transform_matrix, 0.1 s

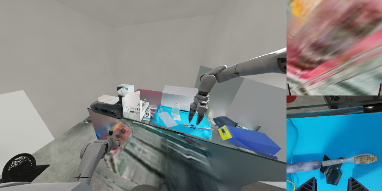R 384 -371 37, 0 0 -100, 45 89 0, 42. L 391 259 -204, 65 0 -76, 0 -100 0, 119. Base. Camera -110 24 490, 91 0 -41, 0 -100 0
right matrix: -0.892 0.452 0.003 0.384 0.452 0.892 -0.001 -0.371 -0.003 0.001 -1.000 0.037; gripper: 0.042
left matrix: 0.757 0.002 0.653 0.391 -0.001 -1.000 0.004 0.259 0.653 -0.004 -0.757 -0.204; gripper: 0.119
base: 0.000 0.000 0.000

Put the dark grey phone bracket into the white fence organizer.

right matrix: -0.893 0.451 0.003 0.383 0.451 0.893 0.001 -0.370 -0.002 0.002 -1.000 0.033
left matrix: 0.758 0.002 0.652 0.391 -0.001 -1.000 0.004 0.259 0.652 -0.004 -0.758 -0.204
base: 0.000 0.000 -0.001
